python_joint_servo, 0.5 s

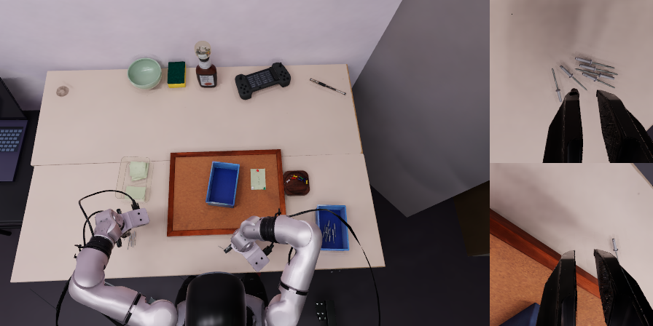R joints -115 -42 112 -19 -24 -40 43, 194 -51 67, 0 0 -100, -65 76 0, 15. L joints -100 84 -121 6 -39 25 -53, 248 314 61, -1 1 -100, -92 -38 0, 13. Camera 67 -46 1130, 35 -2 -94, -3 -100 1
right.servo_j([-2.016, -0.742, 1.952, -0.334, -0.416, -0.701, 0.751])
right.gripper.move(0.015)
left.servo_j([-1.749, 1.473, -2.109, 0.104, -0.677, 0.429, -0.926])
left.gripper.move(0.013)

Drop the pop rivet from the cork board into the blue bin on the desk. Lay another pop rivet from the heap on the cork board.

right.servo_j([-2.015, -0.540, 1.900, -0.208, -0.449, -0.766, 0.718])
right.gripper.move(0.016)
left.servo_j([-1.666, 1.421, -2.101, 0.377, -0.736, 0.326, -1.000])
